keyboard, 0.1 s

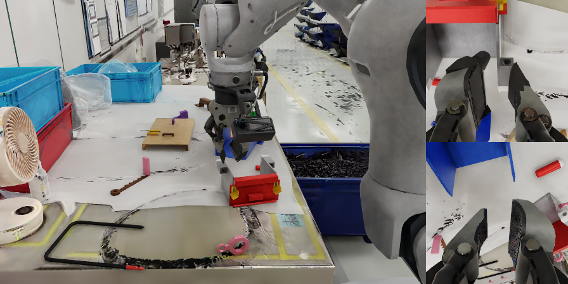R 68 269 882, 4 99 -14, 83 -11 -55, 18. L 31 303 672, 1 100 2, -97 1 -22, 15. Camera 400, 0 38 93, 100 0 0

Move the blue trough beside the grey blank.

R> d5 f2 w4 i1 q2 j1
